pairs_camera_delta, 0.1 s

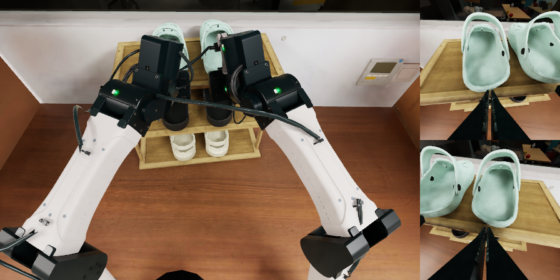R 32 -154 591, -22 -38 90, 97 -20 15, 2. L -93 -144 583, 0 -40 92, 100 -1 0, 2. Camera 786, 0 -59 -80

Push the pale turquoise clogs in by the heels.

R: position x=+0 y=+0 z=+0 grip=-1 | L: position x=-8 y=-9 z=+8 rotation rx=+0.0 ry=+0.2 rz=+0.3 grip=-1
